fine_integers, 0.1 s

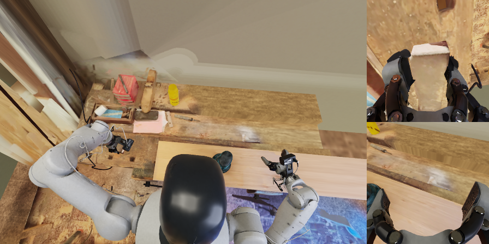R 353 -457 209, 89 36 -27, 37 -93 1, 120. L 345 416 71, -5 -17 -98, -97 24 1, 50. Camera 71 17 1153, 41 2 -91, 8 -100 2
35284,-45746,20856,-22959,-4554,-17461,12020,34546,41562,7058,18426,-23640,1530,5043

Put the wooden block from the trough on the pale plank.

35284,-45746,20856,-22959,-4554,-17461,12020,34082,38222,7156,18293,-23724,1583,1181
